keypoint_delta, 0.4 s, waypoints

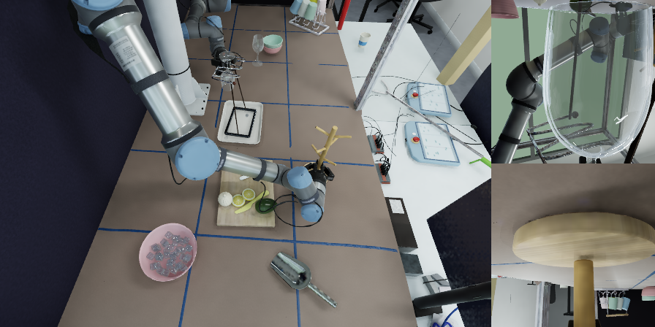R 329 917 631, 31 31 90, -94 0 33, 19. L -84 705 1037, 25 -25 -93, 97 0 26, 9. Camera 1001, 0 82 57, 100 0 0

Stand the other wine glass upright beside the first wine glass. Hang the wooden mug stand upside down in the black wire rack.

R493443512475485513511490498 L448498519491499498508501502
